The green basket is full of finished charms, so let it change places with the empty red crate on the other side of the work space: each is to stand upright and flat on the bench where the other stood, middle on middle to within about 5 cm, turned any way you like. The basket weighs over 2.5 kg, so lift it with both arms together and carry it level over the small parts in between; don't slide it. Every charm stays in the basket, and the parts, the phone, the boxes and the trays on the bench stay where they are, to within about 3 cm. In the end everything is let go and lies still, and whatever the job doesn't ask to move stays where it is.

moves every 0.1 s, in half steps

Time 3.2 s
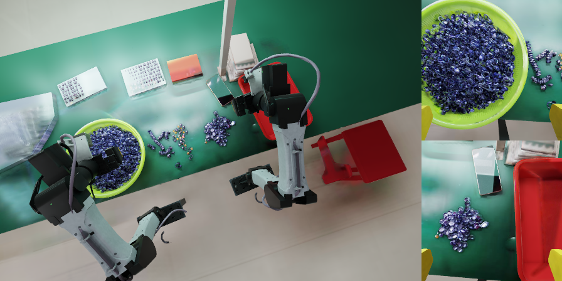C578 R536663322482587547593499537094 L409663271482588544593501536094

R504522506505500489466
R508542512510498480466
R515562515515498469484
R519566512520498461500
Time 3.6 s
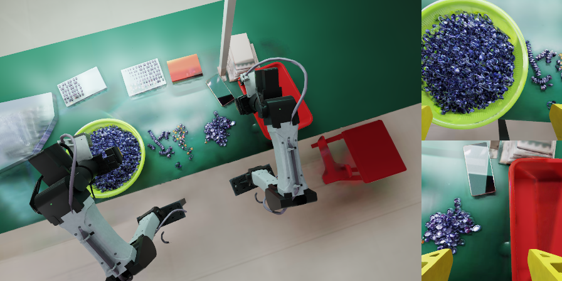C578 R536672326489586550592490538060 L409663271482588544593501536094

R523568512524498456500
R530570512523500453500
R533568514522500451500
R534568516522500451500
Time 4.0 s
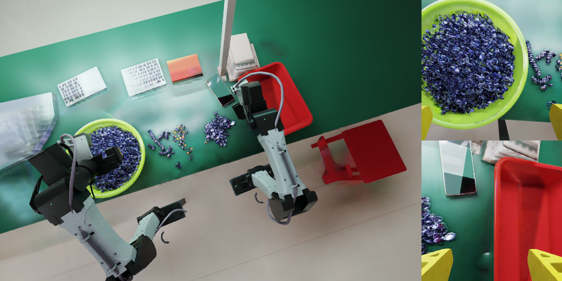C578 R538686329505580560586466538060 L409663271482588544593501536094

R533562515522502453500
R530552510519502458500
R527536507517502464500
R523514503512502475500
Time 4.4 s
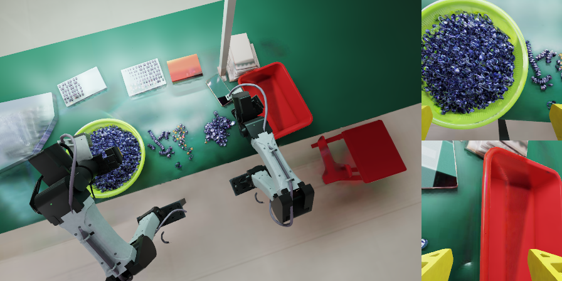C578 R541698331519573566577448536060 L409663271482588544593501536094

R518506503511502479500
R513504505514500482500
R511510505511500483500
R510510502509500484500
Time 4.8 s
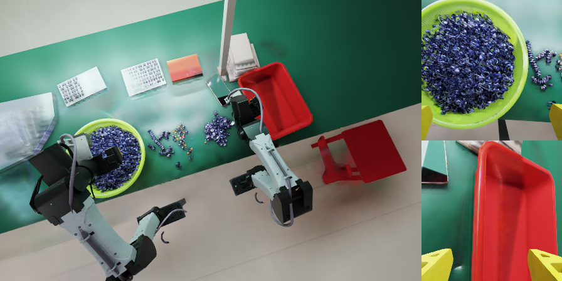C578 R542701332524568569573440534060 L409663271482588544593501536094

R509504504510500487500
R507504503509500489500
R507508503507500488500
R506508502507500488500
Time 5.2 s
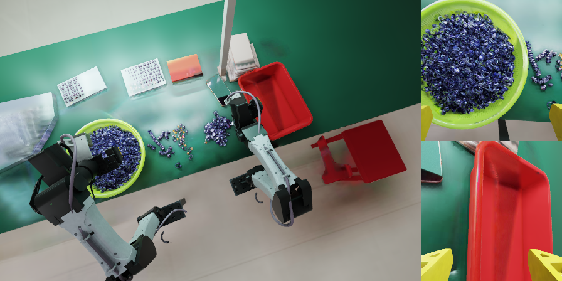C578 R543703333527564572569435532060 L409663271482588544593501536094

R504504502506500490500
R504500502503502493500
R502496501
R501494503
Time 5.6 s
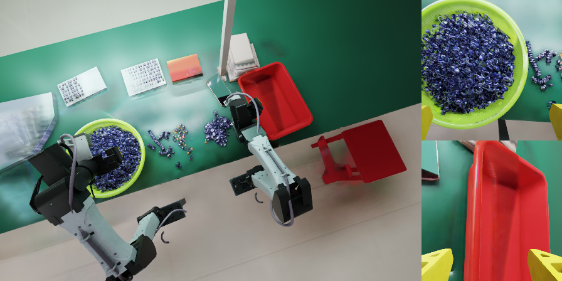C578 R544704333529563572568433531060 L409663271482588544593501536094

R499494502
R499494502
R499494502
R499494502
R499494502
